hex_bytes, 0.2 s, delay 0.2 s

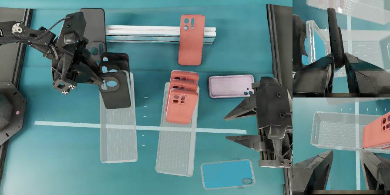R 162 520 89, -65 76 0, 4 3 100, 34. L -132 614 232, 71 65 -27, -5 -34 -94, 10. Camera 790, -2 96 28, 100 2 0

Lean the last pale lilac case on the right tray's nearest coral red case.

8027FD8057FA7F27FB8107F17B97FC8077FF7EEFFF
